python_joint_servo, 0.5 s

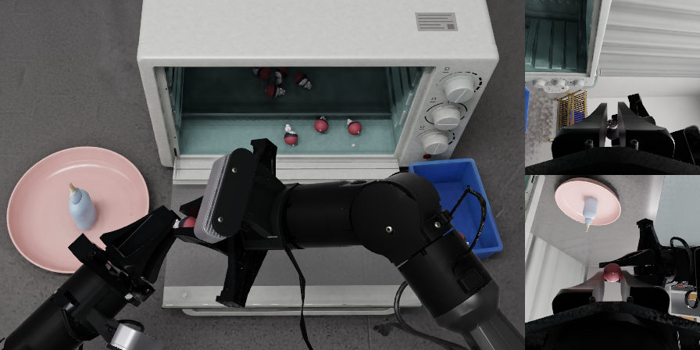R joints 35 93 -98 42 59 -56, 288 51 270, 22 80 -56, -97 20 -10, 19. L joints -23 71 -31 29 -51 62, 297 80 252, 68 -70 21, -9 21 97, 10. Camera -2 -10 894, 48 -1 -87, -1 -100 1
right.servo_j([0.613, 1.625, -1.711, 0.729, 1.025, -0.983])
right.gripper.move(0.019)
left.servo_j([-0.402, 1.240, -0.537, 0.502, -0.898, 1.081])
left.gripper.move(0.010)

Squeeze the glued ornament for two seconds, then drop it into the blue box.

right.servo_j([0.615, 1.607, -1.692, 0.725, 1.009, -0.984])
right.gripper.move(0.012)
left.servo_j([-0.383, 1.229, -0.531, 0.544, -0.906, 1.043])
left.gripper.move(0.034)
